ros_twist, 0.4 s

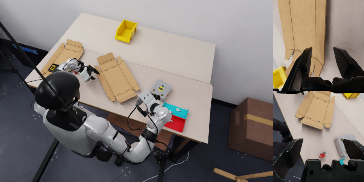R 232 -247 167, 47 62 -63, 87 -44 21, 82. L 343 120 40, 29 -58 -76, -61 50 -61, 42. Camera -145 -360 937, 46 19 -86, 38 -92 0

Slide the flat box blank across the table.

right_twist: {linear: {x: 0.000, y: 0.000, z: 0.000}, angular: {x: 0.00, y: 0.00, z: 0.00}}
right_gripper: {position: 0.082}
left_twist: {linear: {x: 0.001, y: 0.002, z: -0.001}, angular: {x: 0.00, y: 0.00, z: 0.00}}
left_gripper: {position: 0.042}
